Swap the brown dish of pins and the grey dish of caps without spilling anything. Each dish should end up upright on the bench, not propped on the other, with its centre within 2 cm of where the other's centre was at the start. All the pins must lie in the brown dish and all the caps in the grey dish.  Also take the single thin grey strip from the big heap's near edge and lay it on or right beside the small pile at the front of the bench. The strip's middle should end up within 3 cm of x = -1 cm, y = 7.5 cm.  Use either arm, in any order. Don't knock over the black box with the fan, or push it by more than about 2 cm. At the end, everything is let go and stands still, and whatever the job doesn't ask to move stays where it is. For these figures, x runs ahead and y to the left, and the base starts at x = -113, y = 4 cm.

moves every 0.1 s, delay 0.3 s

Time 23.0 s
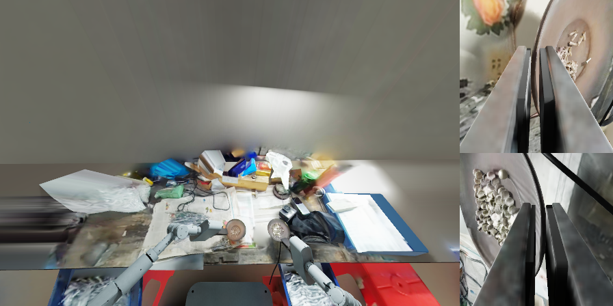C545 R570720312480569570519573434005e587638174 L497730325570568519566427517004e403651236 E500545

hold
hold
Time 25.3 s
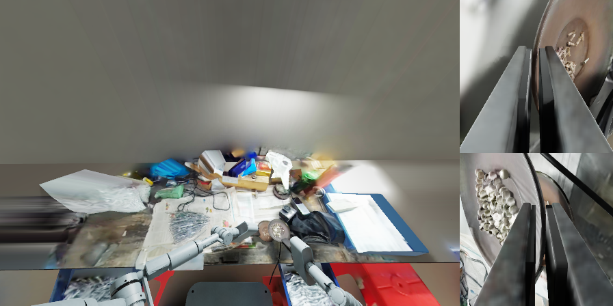C545 R571720312480569570519573434004e587638173 L542739326571568519566427517004e430642260 E500545

hold
L501499500500501500514
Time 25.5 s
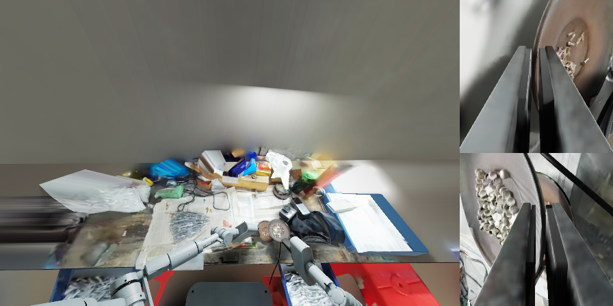C545 R571720312480569570519573434004e587638173 L542739326571568519566427517004e430642260 E500545

L501498500500500500506
L501498501500500500505
L502498501500500500505e496497509
L497493499e488502503
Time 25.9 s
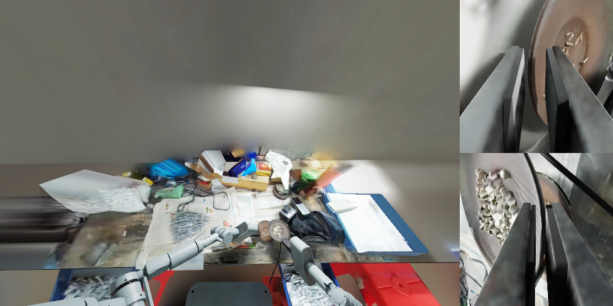C545 R571720312480569570519573434004e587638173 L542739327571568519566427517011e430641260 E500545

L490489498
R495501501 L481482495
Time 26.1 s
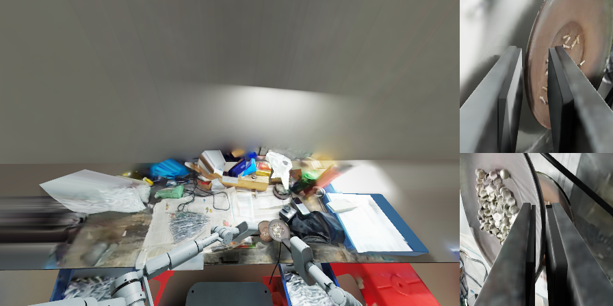C545 R571720312480569570519573434004e587638173 L543738327571568519566427518015e430641260 E500545

R490502501 L474477492
R477503501 L461472491
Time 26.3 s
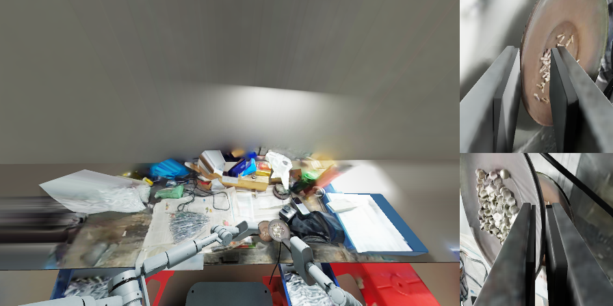C545 R571720312480569570519573434004e587638173 L542736327571568519566427518016e426642261 E500545

R466504502 L451469490
R453505503 L449478494502509507500
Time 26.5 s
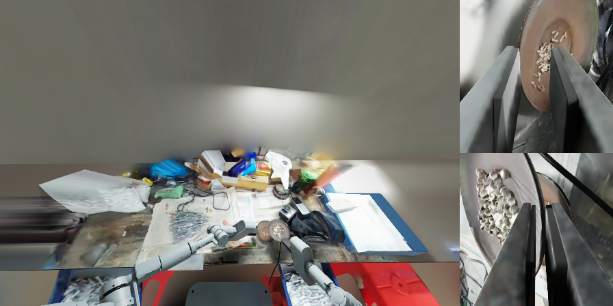C545 R571720312480569570519573434004e587638173 L539733326571568519566427517016e422644258 E500545

R446506504 L452488498504517513500
R442507504 L455492506506521516505e478488530
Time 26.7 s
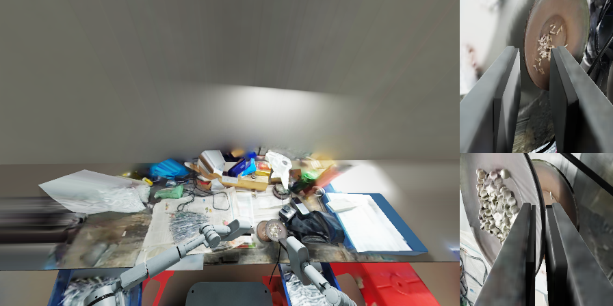C545 R565721312480569570518573434004e582638174 L529725324571568519566427517016e411647253 E500545

R442507504 L455499507506524518505e489487530
R442507504 L457500510506524518505
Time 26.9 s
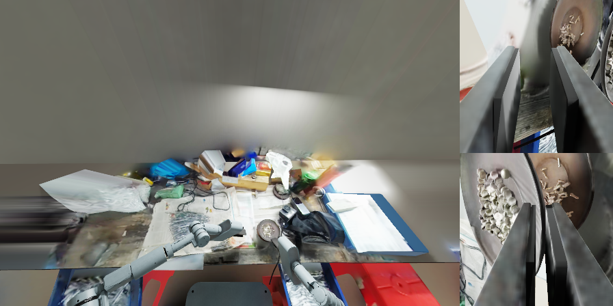C545 R558722313480569570519573434004e576637175 L520723321568571515570430514016e403648252 E500545

R441506504e467492514 L456502511507525519500
R448509503e476495514 L455503510507525519500e502487524
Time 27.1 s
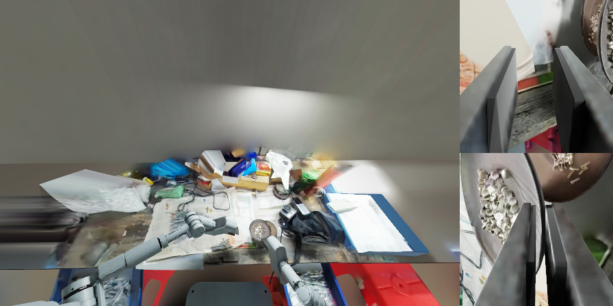C545 R546723314480569570518573434004e567636177 L510722322561579508579439499019e397645259 E500545

R456512503 L455503510506524518500e507492515
R471518502 L458503509505524518507
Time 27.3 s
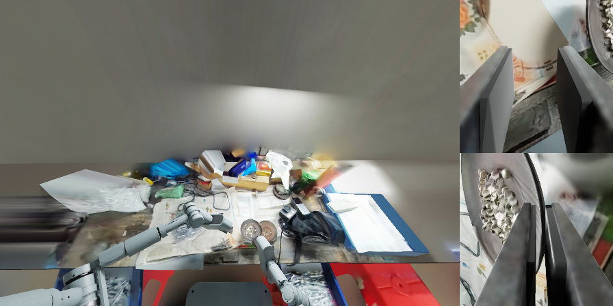C545 R534725314480569570518573434004e559634180 L501721324551586502585450481023e395642266 E500545

R482521502 L457503510506525519507
R492520501 L461502509506522516500e506497505
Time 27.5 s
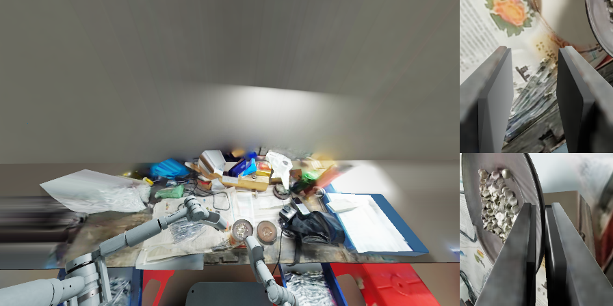C545 R521728315480568570518573434004e553633184 L488723326534594497585468458024e395638273 E500545

R497517501 L465502507505519514500e508505495
R500512501 L479502502502512509500
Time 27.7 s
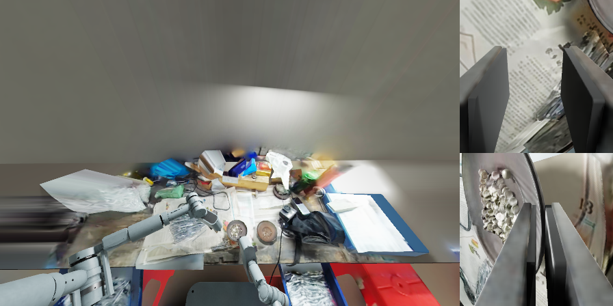C545 R514732315480568570518573434004e550633187 L480723328521598496579481442030e396636276 E500545

R500508501 L487501502501508506500
R500503500 L494501501501504503500e506505493
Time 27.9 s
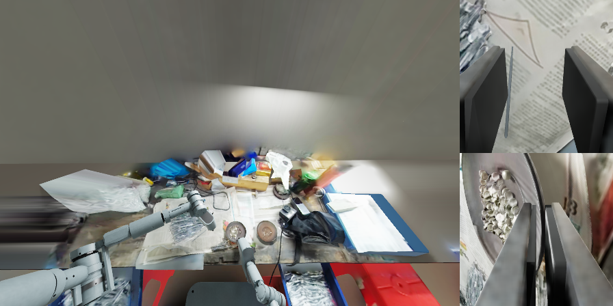C545 R514736315480569570518573434004e552635189 L470724331508600499570494429031e396635278 E500545

Le506507491
L502501497
